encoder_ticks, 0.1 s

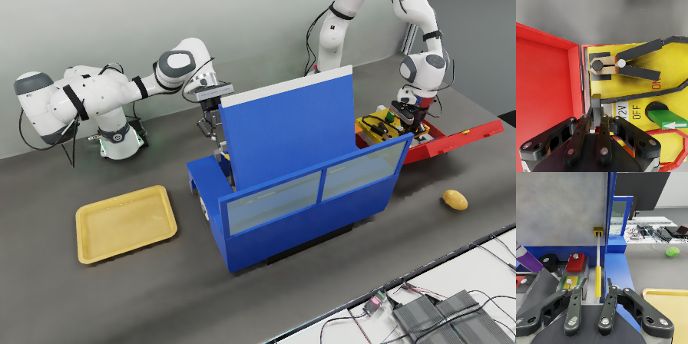R joints -43 76 108 -141 -116 81 96, 475 -193 306, 75 0 -66, 1 -100 0, 42. L joints 50 20 -42 -130 24 142 80, 531 594 101, -1 1 -100, -100 -1 1, 16. Camera 1335 -459 1077, -64 29 -71, 41 91 0
1561,2918,3272,443,731,2966,3142,42,2619,2279,1568,574,2318,3658,2960,16

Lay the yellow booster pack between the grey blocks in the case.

1561,2918,3272,443,731,2966,3142,42,2613,2295,1572,576,2339,3666,2970,0
